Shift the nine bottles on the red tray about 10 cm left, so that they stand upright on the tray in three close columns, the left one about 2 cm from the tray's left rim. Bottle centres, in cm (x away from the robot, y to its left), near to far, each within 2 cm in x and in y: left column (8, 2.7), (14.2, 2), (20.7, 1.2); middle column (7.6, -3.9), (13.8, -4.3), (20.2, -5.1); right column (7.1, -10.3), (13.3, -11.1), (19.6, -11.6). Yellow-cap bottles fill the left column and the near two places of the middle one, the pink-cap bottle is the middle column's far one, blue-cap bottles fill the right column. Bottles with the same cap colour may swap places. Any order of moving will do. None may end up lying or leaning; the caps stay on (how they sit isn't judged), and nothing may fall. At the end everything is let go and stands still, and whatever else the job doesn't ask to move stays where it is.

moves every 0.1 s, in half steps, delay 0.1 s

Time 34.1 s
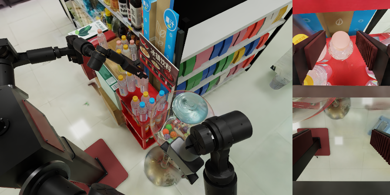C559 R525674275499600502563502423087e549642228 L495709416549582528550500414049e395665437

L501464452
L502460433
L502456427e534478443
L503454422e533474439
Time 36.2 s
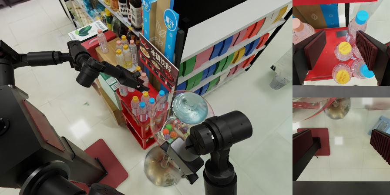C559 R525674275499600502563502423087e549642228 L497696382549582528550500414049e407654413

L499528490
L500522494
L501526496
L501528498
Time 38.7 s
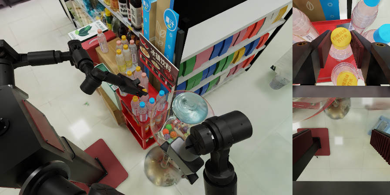C559 R525674275499600502563502423087e549642228 L495710384549582529550500413030e405658419

L498496507
hold
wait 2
L494498510
L487498520
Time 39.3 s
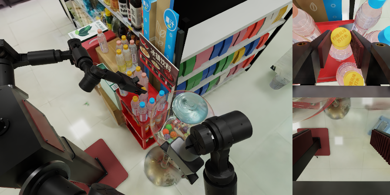C559 R525674275499600502563502423087e549642228 L494709386549582529550500414030e404658421

L484500525
L484500525
L484502525
L485502527
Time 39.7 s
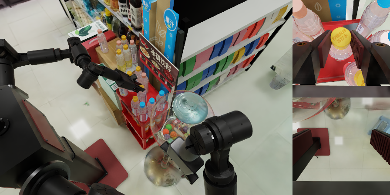C559 R525674275499600502563502423087e549642228 L491709390549582528550500413030e403659426

L484502525
L484502525
L484504525
L485504527
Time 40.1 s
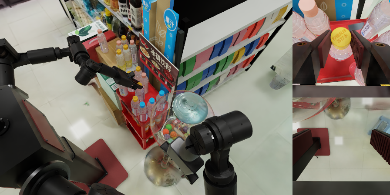C559 R525674275499600502563502423087e549642228 L488710395549582528550500413030e400661431

L483504528
L484504525
L487504527
L487506527
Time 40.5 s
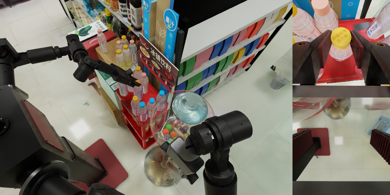C559 R525674275499600502563502423087e549642228 L485711400549582528550500413030e397662435

L487506529
L487506527
L492504517
L496508514
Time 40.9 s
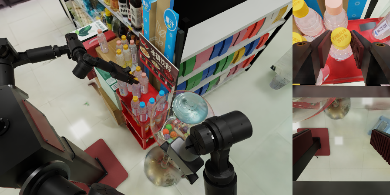C559 R525674275499600502563502423087e549642228 L482712405549582529550500414030e394664440

L496512514
L496514509e493518504
L499512504e496516499
L500508500500500500521
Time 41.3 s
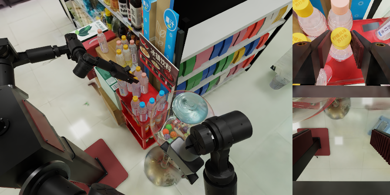C559 R525674275499600502563502423087e549642228 L482713408550582529551500414030e392666441

L498504501500500500521
L498500501500500500517
L500496500
L500486500
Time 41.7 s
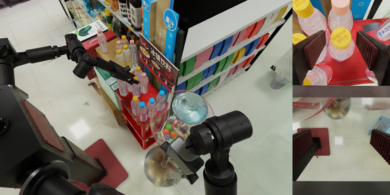C559 R525674275499600502563502423087e549642228 L482713408550582529550500414050e392666441

L499478498
L498468494
L499462490
L500458463
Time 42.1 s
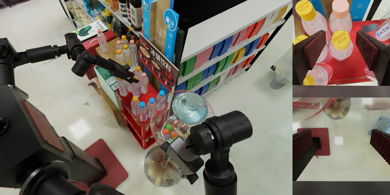C559 R525674275499600502563502423087e549642228 L482709407549582529551500414050e394664440

L500456440
L499450415
L498444405
L499444409
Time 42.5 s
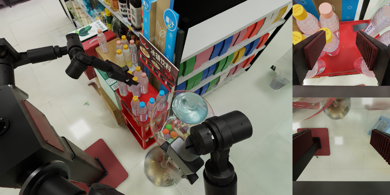C559 R525674275499600502563502423087e549642228 L481700395549582529551500414050e400658431

L500450417
L499462438
L498474455
L498488478
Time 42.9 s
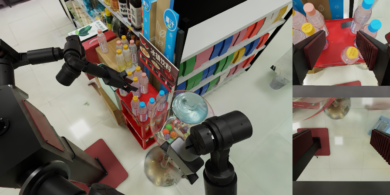C559 R525674275499600502563502423087e549642228 L481691380550582529550500413050e406651419

L500496492
hold
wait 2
L501510496
L501522489
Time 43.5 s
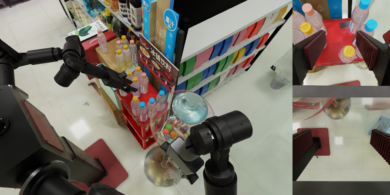C559 R525674275499600502563502423087e549642228 L481690378550582529550500413050e407650417

L501526487
L500528485
L499520490
L500522492
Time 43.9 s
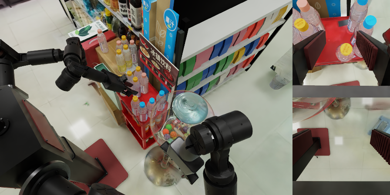C559 R525674275499600502563502423087e549642228 L482694376550582529550500414050e407652416

L502524491
L501528487e499500498
L499530488e500500500
L500522494
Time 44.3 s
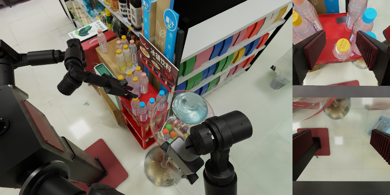C559 R525674275499600502563502423087e549642228 L482699373550582529550500414050e407653415

L501520498
L501526498
L501530498
L501532496
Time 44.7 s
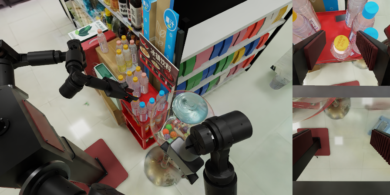C559 R525674275499600502563502423087e549642228 L482704373550582529550500414050e407655415

L499524498
L501522502
L502526501e498500507
L503528503e498498507
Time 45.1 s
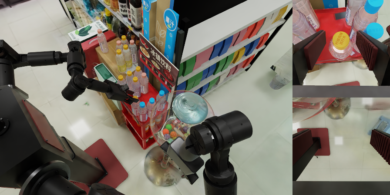C559 R525674275499600502563502423087e549642228 L482709372550582529550500413050e406657416

L504524505
L503522503
L502514501501500502472
L501504502501500502472
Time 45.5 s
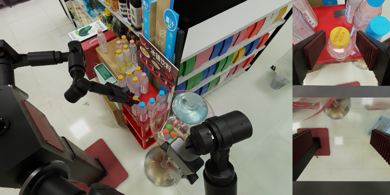C559 R525674275499600502563502423087e549642228 L483713373550582529550500413045e406658417

L500500500500500500481
L500500500500500500493
L500502500500500500493
L500502500500500500493
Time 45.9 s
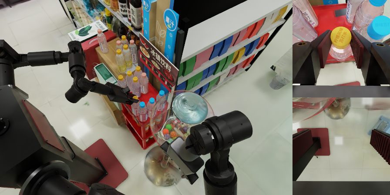C559 R525674275499600502563502423087e549642228 L483714373549582529550500414030e406658417

L500492500
L500484500
L497482513
L495478526
L492480531
L492480529
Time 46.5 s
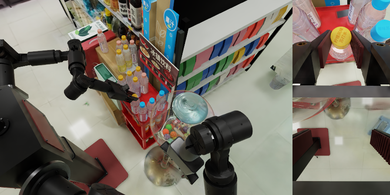C559 R525674275499600502563502423087e549642228 L482711376549582529550501413030e405657419

L495488518
L498496507
hold
hold
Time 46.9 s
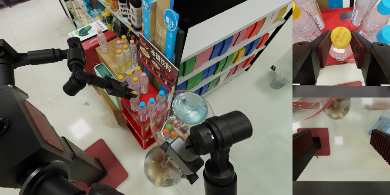C559 R525674275499600502563502423087e549642228 L481709379549582529550501413030e404657422

hold
L494500510
L486500518
L484500525
L487500520
L487502520
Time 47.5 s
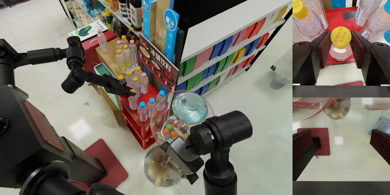C559 R525674275499600502563502423087e549642228 L478709382549582529550501413030e403657425

L485502521
L482504524
L487502520
L487502520
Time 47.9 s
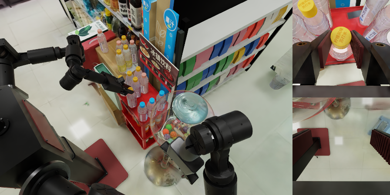C559 R525674275499600502563502423087e549642228 L475710386549582529550501413030e401659429

L486504523
L484506525
L487504520
L487504520
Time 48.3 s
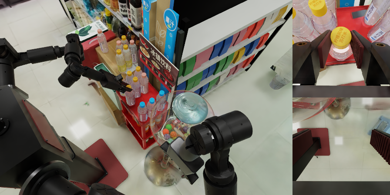C559 R525674275499600502563502423087e549642228 L472710390549582529550501413030e398660434

L488506522
L487508527
L489506522e486520516
L493510519e487522512
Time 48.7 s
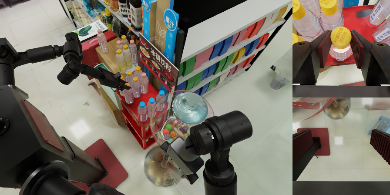C559 R525674275499600502563502423087e549642228 L470711395549582529550501413030e396662438

L492516515
L494516510
L499514504
L500508500500500500521
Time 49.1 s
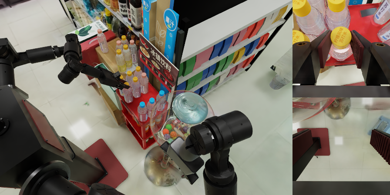C559 R525674275499600502563502423087e549642228 L469714398549582529550500414030e394665440

L500504500500500500521
L500498500500500500517
L499496498
L500486500
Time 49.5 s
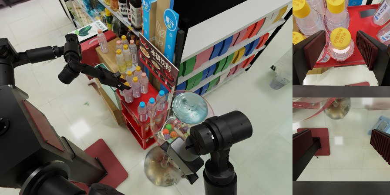C559 R525674275499600502563502423087e549642228 L469714398549582529550500414050e394665440

L500478500e504502493
L503468495e511498487
L505464488
L520460467
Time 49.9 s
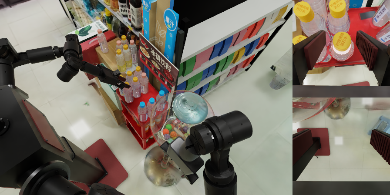C559 R525674275499600502563502423087e549642228 L469709398549582529551500414050e395664438

L531458448
L540450429
L546444421
L550440418
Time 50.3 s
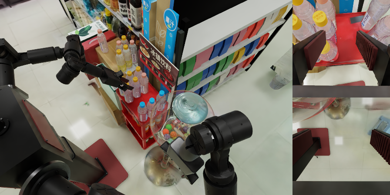C559 R525674275499600502563502423087e549642228 L476700387549582529551500414050e402657427

L550440418
L545446423
L540450429
L531464446
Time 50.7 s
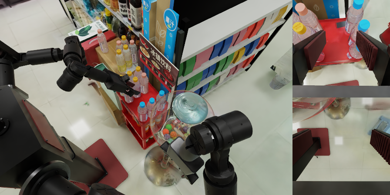C559 R525674275499600502563502423087e549642228 L485689372549582529551501414050e408646411

L520474461
L509488481
L502496493
Le499490504
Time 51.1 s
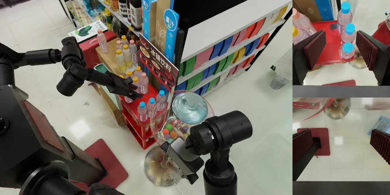C559 R525674275499600502563502423087e549642228 L489685366549582529551501414050e410641403

Le499490504
hold
hold
hold
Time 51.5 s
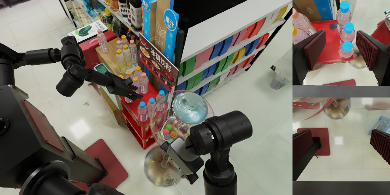C559 R525674275499600502563502423087e549642228 L489685365549582529550501413050e409640403

hold
L503512497
L507522494
L506528492
L504530493
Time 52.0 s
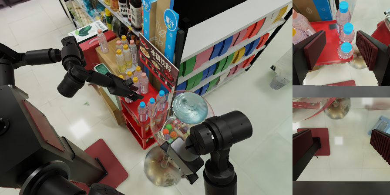C559 R525674275499600502563502423087e549642228 L490686365549582529550500413050e409640403

L504530493e499496504
L503518495e498484507
L504516499
L506522498
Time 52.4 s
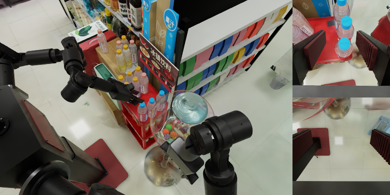C559 R525674275499600502563502423087e549642228 L490692363549582529550501413050e409641403

L505528495
L504530493
L504530493e499498502
L501520498e499488504
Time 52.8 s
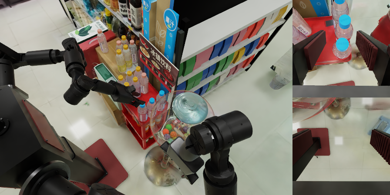C559 R525674275499600502563502423087e549642228 L491697362549582529550500414050e410642403

L501518498
L502522501
L502530499
L502530499
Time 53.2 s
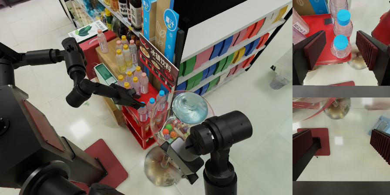C559 R525674275499600502563502423087e549642228 L492701362549582529550500414050e409642403

L504530499
L502520499e499492504
L501520502e498490507
L504522505
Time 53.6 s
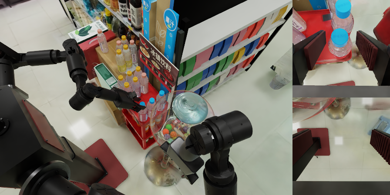C559 R525674275499600502563502423087e549642228 L492707361549582529550501413050e409644403

L505526505
L503524503
L503522503
L502514501
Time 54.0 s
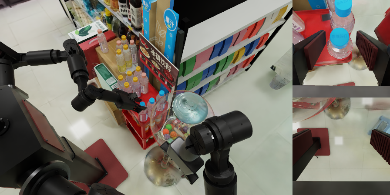C559 R525674275499600502563502423087e549642228 L493711362549582529550500413050e409645404

L501506502500500500473e499488504
L500500500500500500473e499486504
L501498502500500500481
L500500500500500500493
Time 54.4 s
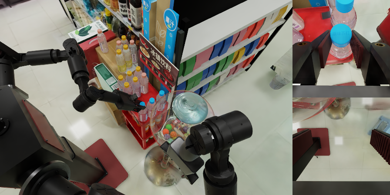C559 R525674275499600502563502423087e549642228 L493713362549582529550501413030e409645405

L500500500500500500493
L501500502500500500493
L500492500
L500482500
L495478512
L490480524
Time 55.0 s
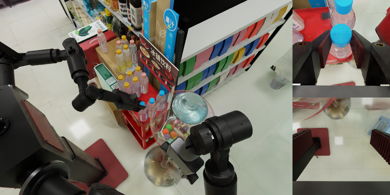C559 R525674275499600502563502423087e549642228 L493711362549582529550500413030e409644405

L485480529
L485482527
L492490517
L498498507
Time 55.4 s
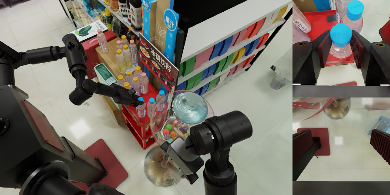C559 R525674275499600502563502423087e549642228 L490708367549582529550501413030e408642410

hold
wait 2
L492500508
L484500517
L482500524
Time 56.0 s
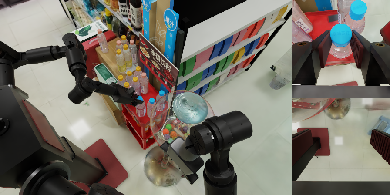C559 R525674275499600502563502423087e549642228 L489708368549582529550501413030e408642412

L488500518
L488502518
L485504519
L482504524
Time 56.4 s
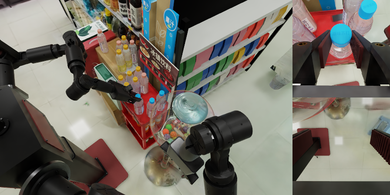C559 R525674275499600502563502423087e549642228 L486708372549582529550501413030e407643417

L488502516
L488502516
L485506521
L482506524
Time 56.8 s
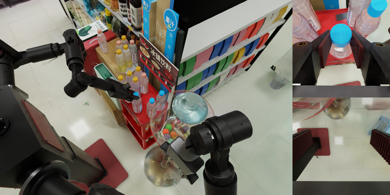C559 R525674275499600502563502423087e549642228 L483708376549582529550501413030e406644421

L488504516
L488506516
L485506521
L482508524
